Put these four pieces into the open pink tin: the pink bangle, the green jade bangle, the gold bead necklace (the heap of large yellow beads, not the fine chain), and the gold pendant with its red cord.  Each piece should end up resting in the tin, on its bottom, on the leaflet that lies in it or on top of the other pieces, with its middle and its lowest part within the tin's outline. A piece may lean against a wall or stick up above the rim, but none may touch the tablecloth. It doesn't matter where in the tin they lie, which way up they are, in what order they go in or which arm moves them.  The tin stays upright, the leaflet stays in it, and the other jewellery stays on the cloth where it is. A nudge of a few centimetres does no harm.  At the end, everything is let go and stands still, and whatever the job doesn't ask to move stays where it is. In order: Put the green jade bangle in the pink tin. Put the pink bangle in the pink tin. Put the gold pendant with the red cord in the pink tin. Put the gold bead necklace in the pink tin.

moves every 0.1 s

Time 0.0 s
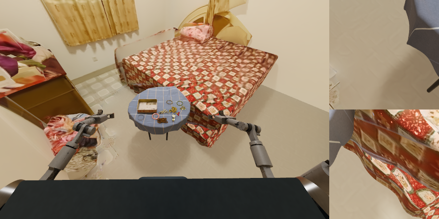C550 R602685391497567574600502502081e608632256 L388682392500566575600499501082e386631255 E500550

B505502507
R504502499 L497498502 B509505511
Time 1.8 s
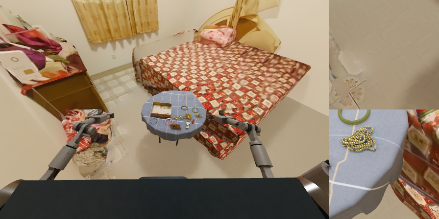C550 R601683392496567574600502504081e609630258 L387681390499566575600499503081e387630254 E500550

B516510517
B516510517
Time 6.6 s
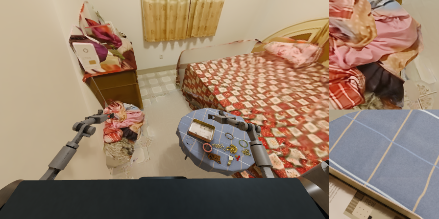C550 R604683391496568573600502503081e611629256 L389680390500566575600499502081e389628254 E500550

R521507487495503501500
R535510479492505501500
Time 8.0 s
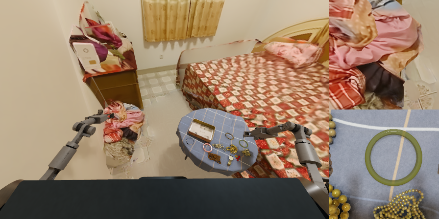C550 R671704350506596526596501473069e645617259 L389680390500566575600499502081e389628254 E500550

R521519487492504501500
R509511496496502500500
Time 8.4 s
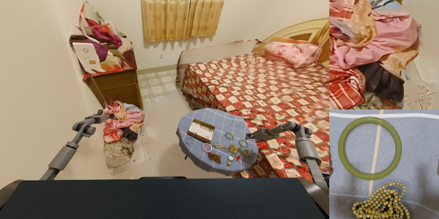C550 R674707347506598520596500470069e646616262 L389680390500566575600499502081e389628254 E500550

hold
hold
hold
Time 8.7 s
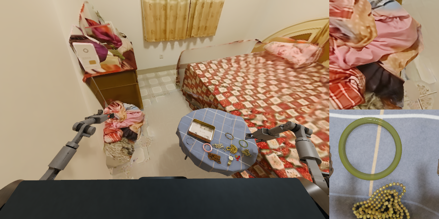C550 R674707348506598520596500470069e646616262 L389680390500566575600499502081e389628254 E500550

R504514497500500500477
R507527495500500500477
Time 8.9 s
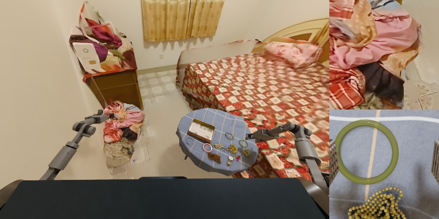C550 R676711347507598521596499471052e646616263 L389680390500566575600499502081e389628254 E500550

R506532494499501501471
R504531495499501501490
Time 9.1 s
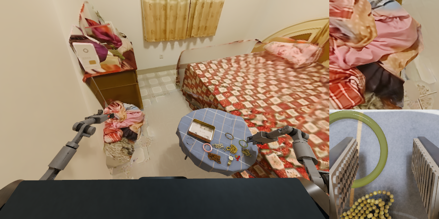C550 R678717346507598520595499470035e645617264 L389680390500566575600499502081e389628254 E500550

R501525498
R499522499
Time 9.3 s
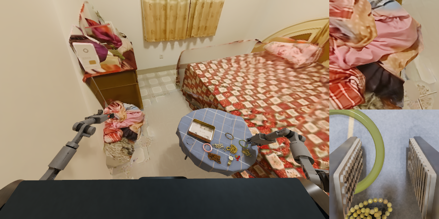C550 R679722345507598520595500470032e644617266 L389680390500566575600499502081e389628254 E500550

R499512501500500500469
R499503500500500500469
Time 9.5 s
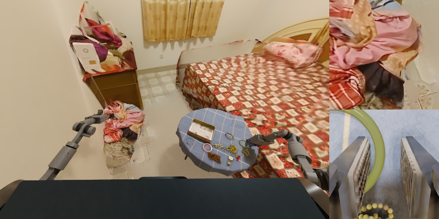C550 R678725345506598519595500470015e643617267 L389680390500566575600499502081e389628254 E500550

R500500500500500500479
R500500500500500500492
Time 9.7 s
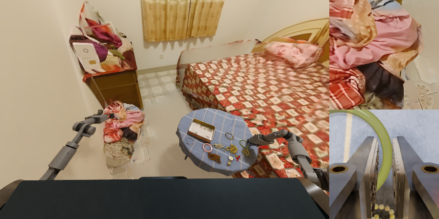C550 R678725345506598519595500470009e643617267 L389680390500566575600499502081e389628254 E500550

R500500500500500500492
R500500500500500500492
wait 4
R499486501
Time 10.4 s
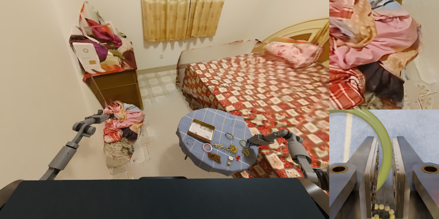C550 R678724345506598520595500470009e643617267 L389680390500566575600499502081e389628254 E500550

R499472501
R486462505
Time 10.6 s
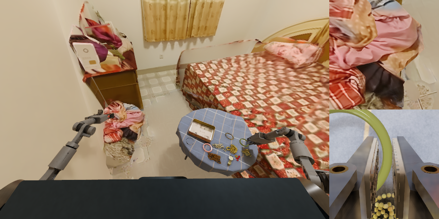C550 R675717346505598519595501470009e644617264 L389680390500566575600499502081e389628254 E500550

R474456508
R457471515
